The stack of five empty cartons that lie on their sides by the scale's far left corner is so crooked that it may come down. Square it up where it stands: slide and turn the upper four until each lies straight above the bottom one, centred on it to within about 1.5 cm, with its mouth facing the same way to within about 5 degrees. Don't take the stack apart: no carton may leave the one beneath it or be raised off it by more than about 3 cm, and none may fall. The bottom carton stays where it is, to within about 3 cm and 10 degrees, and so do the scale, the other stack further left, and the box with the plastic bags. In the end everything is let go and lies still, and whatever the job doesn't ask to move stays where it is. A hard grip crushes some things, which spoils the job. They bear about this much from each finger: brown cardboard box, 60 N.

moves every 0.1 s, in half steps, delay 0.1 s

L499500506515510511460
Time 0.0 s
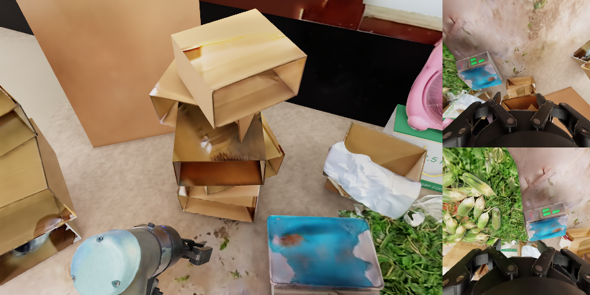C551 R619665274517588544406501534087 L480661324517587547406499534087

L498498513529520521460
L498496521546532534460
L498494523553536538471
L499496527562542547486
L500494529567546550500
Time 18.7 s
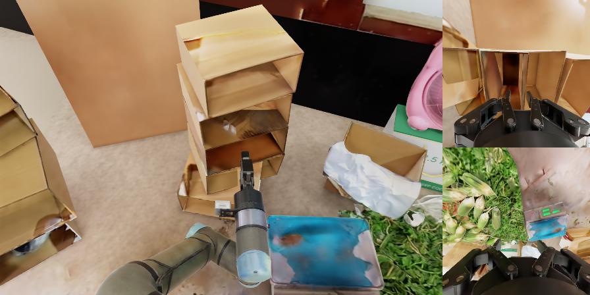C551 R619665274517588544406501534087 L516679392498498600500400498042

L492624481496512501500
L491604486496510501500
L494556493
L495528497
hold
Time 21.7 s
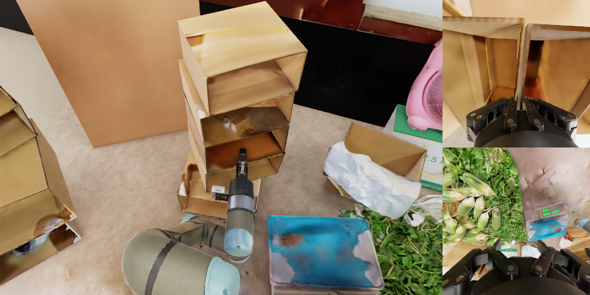C551 R619665274517588544406501534087 L516701415510497599501400497009

L436488448502550500491
L425492444502556500491
L425492444502556500491
L438492455502544500491
L451494467502534500491
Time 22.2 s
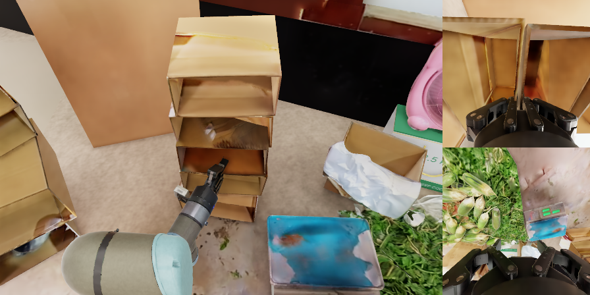C551 R619665274517588544406501534087 L501701403547497588500400497009

L476504484502518500491
L489516494502508500491
L500520500
L500514500
L500504500500500500533
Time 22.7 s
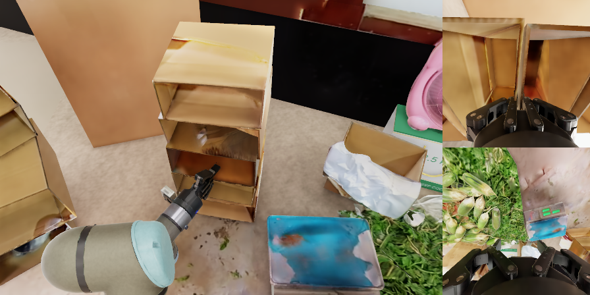C551 R619665274517588544406501534087 L496703400557496582499400496009

L500502500500500500533
L500500500500500500533
L500500500500500500521
L500500500500500500509
hold
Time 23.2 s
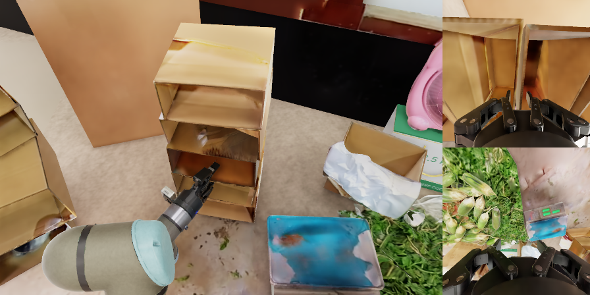C551 R619665274517588544406501534087 L496704400557496582499400496042

hold
L480502473
L463504446
L439500408
L433496391
L441476369498496500500
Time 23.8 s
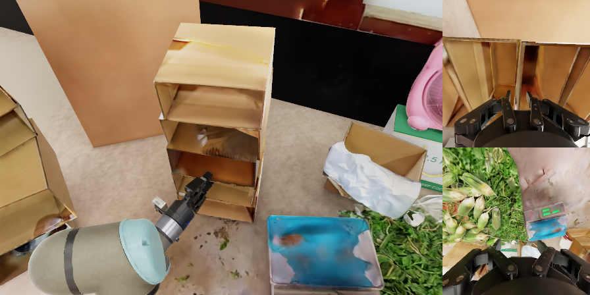C551 R619665274517588544406501534087 L489704389557497582499400497042

L455458360498490500500
L477438358496488501500
L487432364496486501500
L496440389496490501500
L496450407498490502500
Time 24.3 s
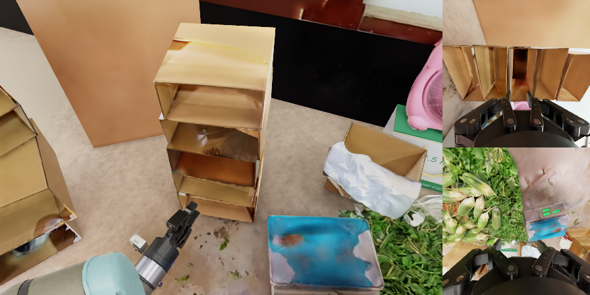C551 R619665274517588544406501534087 L481693358551499586499400499042

L496474452
L500488480
hold
hold
hold
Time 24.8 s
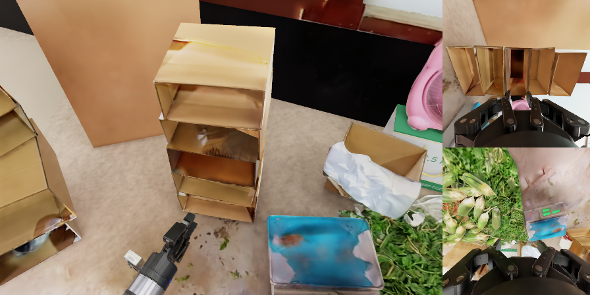C551 R619665274517588544406501534087 L481689349548500588500400500042

hold
hold
hold
hold
hold
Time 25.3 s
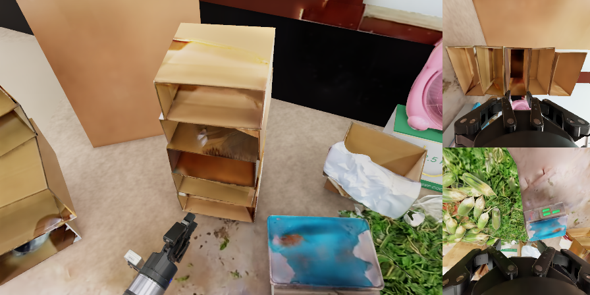C551 R619665274517588544406501534087 L481689349548500588500400500042

hold
hold
hold
hold
hold
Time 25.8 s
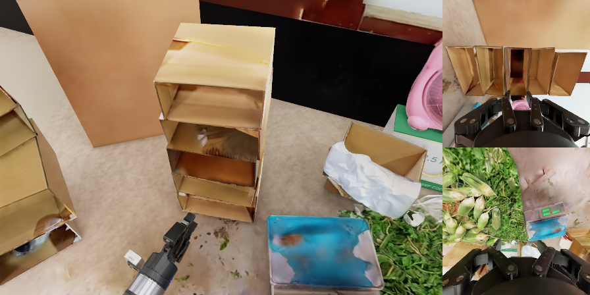C551 R619665274517588544406501534087 L481689349548500588500400500042

done
